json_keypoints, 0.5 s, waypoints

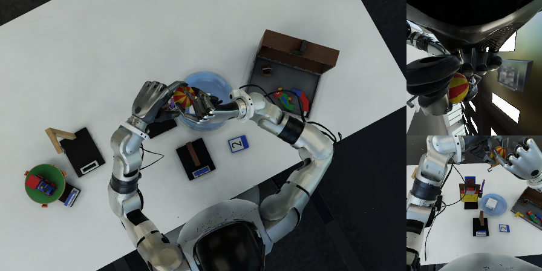R 340 -55 327, 84 53 -8, 37 -69 -62, 53, tips -10 -59 139, -11 -126 136, 5 -76 88, 19 -80 86, 30 -85 75. L 344 -39 322, -19 -79 -58, 78 -48 40, 49, tips -6 67 137, -7 129 135, 7 79 84, 22 81 85, 36 82 77. Camera 183 -22 1339, 6 -3 -100, -40 -92 0
{"right": {"points": [239.1, -119.0, 336.2, 326.8, -30.2, 349.1, 354.0, -80.3, 303.9], "thumb": [-9.8, -59.1, 138.8], "index": [-10.8, -126.1, 135.6], "middle": [5.1, -76.0, 87.5], "ring": [19.3, -79.6, 85.6], "little": [30.3, -84.8, 75.2]}, "left": {"points": [366.3, 55.7, 391.7, 370.5, -55.7, 335.6, 317.0, -22.8, 308.2], "thumb": [-5.8, 66.6, 137.1], "index": [-6.8, 129.1, 134.8], "middle": [6.7, 78.7, 84.4], "ring": [21.6, 81.0, 84.6], "little": [35.6, 81.8, 77.0]}}

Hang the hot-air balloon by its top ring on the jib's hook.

{"right": {"points": [238.9, -118.4, 336.0, 324.4, -25.3, 353.3, 356.5, -85.0, 299.4], "thumb": [-11.5, -54.5, 139.2], "index": [-13.0, -131.8, 135.1], "middle": [5.1, -75.9, 87.7], "little": [30.3, -84.9, 75.1]}, "left": {"points": [366.4, 54.2, 389.6, 351.2, -45.0, 323.0, 335.5, -35.3, 315.2], "thumb": [-5.8, 66.5, 137.1], "little": [35.6, 81.9, 76.9]}}
